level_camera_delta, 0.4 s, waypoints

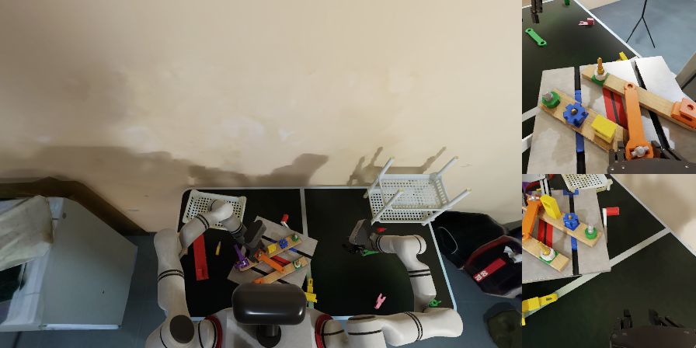R 354 1176 355, -33 90 30, 53 -9 84, 31. L -6 1217 314, 43 86 -27, -55 1 -84, 44. Camera 1329, 0 87 50, 100 0 0

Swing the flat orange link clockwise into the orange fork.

R500500500500500500501 L487472509500500500499
